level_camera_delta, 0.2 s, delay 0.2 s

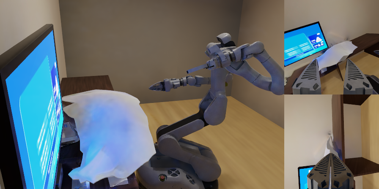R 67 640 1904, -98 15 -15, 15 99 0, 0. L 277 379 1435, -93 36 1, 12 28 95, 119. Base. Camera 792, 0 34 94, 100 0 0

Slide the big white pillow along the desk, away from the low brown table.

R500500500500500500500 L500500500 B499519482
